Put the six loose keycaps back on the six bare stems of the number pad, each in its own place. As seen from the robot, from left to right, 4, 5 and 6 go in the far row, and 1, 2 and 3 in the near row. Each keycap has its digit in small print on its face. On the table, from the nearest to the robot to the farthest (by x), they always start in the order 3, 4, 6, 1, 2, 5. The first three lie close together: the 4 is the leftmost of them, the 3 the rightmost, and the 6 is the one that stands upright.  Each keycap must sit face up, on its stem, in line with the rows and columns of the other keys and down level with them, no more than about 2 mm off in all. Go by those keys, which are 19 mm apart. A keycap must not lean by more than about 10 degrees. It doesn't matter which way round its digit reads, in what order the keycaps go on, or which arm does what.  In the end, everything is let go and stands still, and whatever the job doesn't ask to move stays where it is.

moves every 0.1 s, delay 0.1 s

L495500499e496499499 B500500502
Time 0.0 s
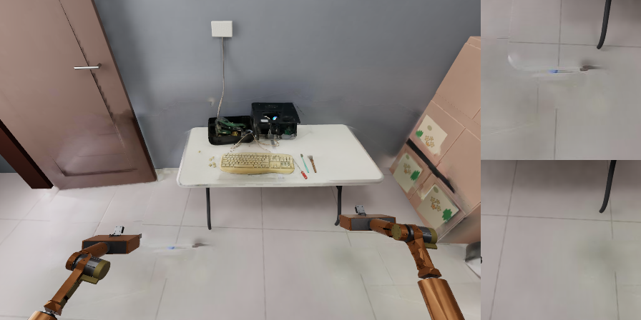C542 R610700382503574567600497499084e611653249 L386711369503573568600498499084e378653235 E500541

L485497496500498500500e485497496
L469496490500496500500e469494490
L455495484500495500500e454488485
L445493478499493500500e442482481
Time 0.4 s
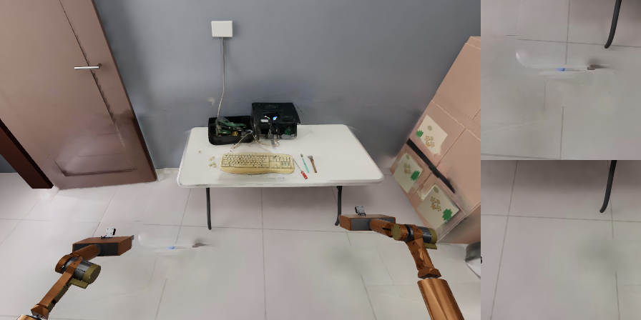C542 R610700382503574567600498499084e611653249 L373710365499573568600498504084e365649231 E500541

L440491472499493499500e434473478
L439490466498494499500e428463476
L441490460495494499500e426453478
L446489455494495499500e426443480
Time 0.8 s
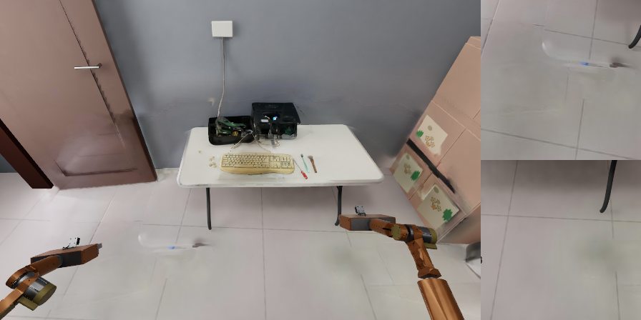C542 R610700382503574567600498499084e611653249 L350707353494575566599496515084e341637223 E500541

L451489451493495498500e429434484
L456491446490495498500e435427490
L460491444488495498500e443424497
L466492443488494498500e453424503
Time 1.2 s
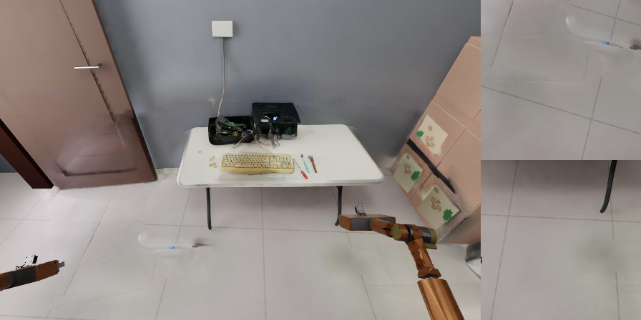C542 R610700382503574567600498499084e611653249 L329703332491583555597494525084e312609218 E500541

L471492443487494498500e462426509
L475492445487495499500e470433514
L479492451488494500500e479442516
L484493459490495500500e486454516
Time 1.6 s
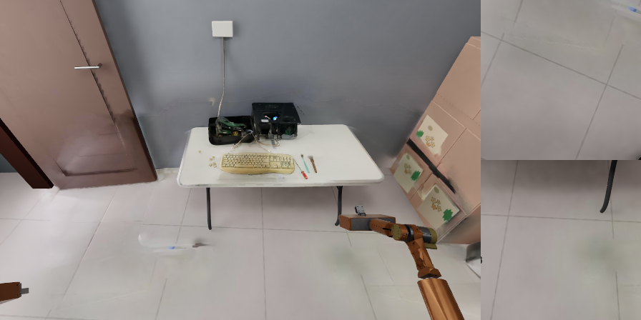C542 R610700382503574567600498499084e611653249 L315699306488593536593498537084e296578222 E500541

L489494470493496500500e491467513
L494496482495498500500e495481509
L499498494e498494504
hold
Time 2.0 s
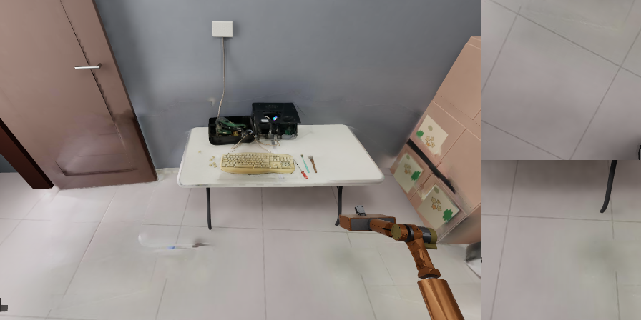C542 R610700382503574567600498499084e611653249 L312698298487595529591500541084e293567226 E500541

L502500500
L502500499
L503500500
hold
hold
